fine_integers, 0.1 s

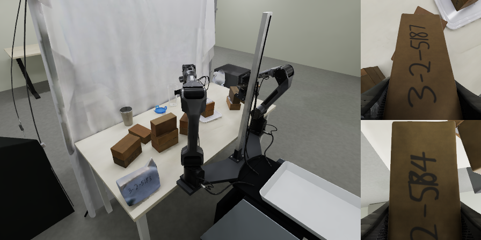R 165 -467 188, 6 -74 -67, 99 -4 13, 54. L 281 31 275, 23 -27 -93, -63 -77 7, 54. Camera -414 759 815, 60 -57 -56, -69 -73 0
16519,-46694,18763,17802,16079,-6482,5394,28065,3131,27528,27605,-9622,4657,5436

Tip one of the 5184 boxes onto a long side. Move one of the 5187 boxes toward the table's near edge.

16505,-49893,14250,15983,15763,-9071,4148,24196,876,26725,27466,-3108,1886,4144
